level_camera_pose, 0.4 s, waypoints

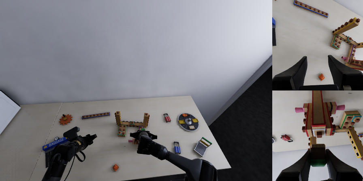R 64 752 326, 3 80 60, -100 -2 8, 29. L -269 700 257, 4 84 54, 87 -29 39, 45. Camera 971, 2 72 69, 100 -2 0
R516688331503580560400498508029 L433675314504584554587471539045

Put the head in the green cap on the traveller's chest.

R515691332503579561400499506017 L433675314505584554587470539045
